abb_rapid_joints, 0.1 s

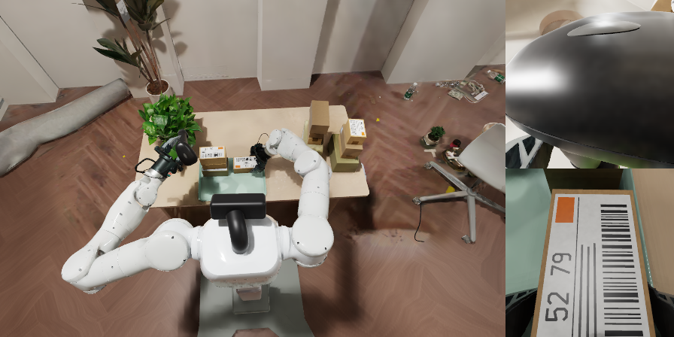R joints -9 -77 -40 -40 67 -7 51, 520 -24 32, -3 57 -82, 100 6 0, 81. L joints 137 -22 -116 -118 -1 -22 10, 442 257 345, 84 -54 10, -18 -45 -87, 49. Camera -199 -46 1256, 49 1 -87, 0 -100 -2
T_ROB_R: MoveAbsJ [-9.4,-76.6,-40.4,-40.5,67.3,-6.7,50.8], vmax, fine, tool0;
T_ROB_R: g_MoveTo 80.8;
T_ROB_L: MoveAbsJ [136.8,-21.6,-116.1,-118.5,-0.8,-22.3,10.2], vmax, fine, tool0;
T_ROB_L: g_MoveTo 49.4;

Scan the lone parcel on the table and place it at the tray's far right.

T_ROB_R: MoveAbsJ [-9.1,-76.3,-40.4,-41.1,67.2,-6.5,50.5], vmax, fine, tool0;
T_ROB_R: g_MoveTo 82.0;
T_ROB_L: g_MoveTo 4.6;
